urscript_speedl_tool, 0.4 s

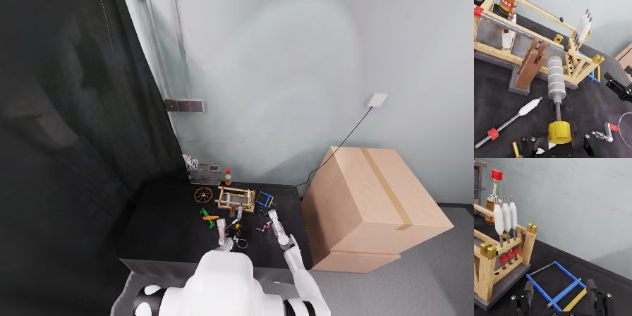R 237 1127 627, -24 11 96, 92 -30 27, 71. L 33 1147 487, 37 43 82, 86 -50 -12, 28. Camera 1213, 2 73 69, 100 -3 0

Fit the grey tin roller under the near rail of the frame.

speedl(in_tool([0.000, 0.000, 0.000, 0.00, 0.00, 0.00]), a=5) # right
rq_move(0) # right
speedl(in_tool([0.047, 0.041, 0.105, 0.00, 0.00, 0.00]), a=5) # left
rq_move(255) # left
